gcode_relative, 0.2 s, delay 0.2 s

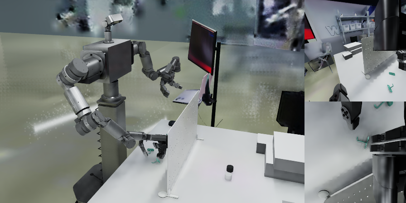R 335 -121 51, 3 -29 -96, -98 -20 3, 63, tips -106 -38 151, -135 -104 151, -113 -124 152, -51 -80 42, -35 -101 42. L 338 444 340, 92 0 -39, 14 -94 32, 168, tips -105 4 160, -204 187 112, -181 211 114, -47 84 40, -29 104 40. Camera 898 -1679 1015, -32 88 -34, 94 34 0

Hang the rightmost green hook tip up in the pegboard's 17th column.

T1 G91 G1 X4.2 Y1.3 Z0.5 A-3.1 B-4.2 C4.8 S46.2
T1 M100 (thumb) -0.4 -2.5 -1.6
T1 M100 (index) 5.0 4.9 -1.2
T1 M100 (middle) 5.0 5.2 -1.3
